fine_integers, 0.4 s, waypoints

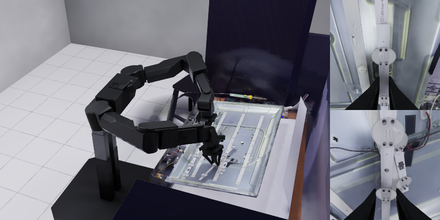R 688 -163 102, 32 -10 -94, 87 -35 34, 30. L 588 105 82, 15 0 -99, -99 9 -15, 14. Base. Camera 882 -1443 1279, -27 78 -56, 94 33 0
68790,-16251,10169,23645,16024,3060,3034,58810,10523,8200,-20502,22333,-1550,1403,0,0,0

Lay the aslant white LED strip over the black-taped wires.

68247,-16224,12001,23580,16017,3123,2363,58654,10625,10312,-20578,22306,-1707,1169,-10,0,-5
